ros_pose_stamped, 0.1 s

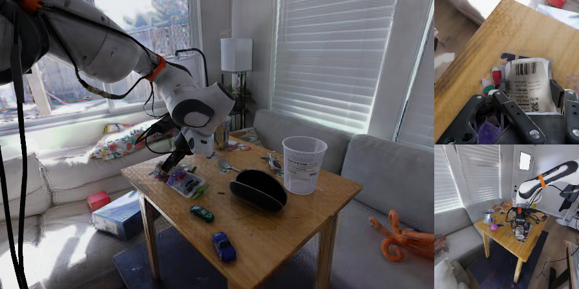R 505 168 11, -28 55 -79, 89 45 0, 61. Camera 127 -465 400, 64 66 -39, 71 -71 -3
pose: {position: {x: 0.5055, y: 0.1677, z: 0.0110}, orientation: {x: -0.497, y: -0.804, z: -0.172, w: 0.278}}
gripper: {position: 0.0611}

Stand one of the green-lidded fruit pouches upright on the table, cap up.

pose: {position: {x: 0.4950, y: 0.1989, z: 0.0169}, orientation: {x: -0.496, y: -0.805, z: -0.171, w: 0.278}}
gripper: {position: 0.0212}
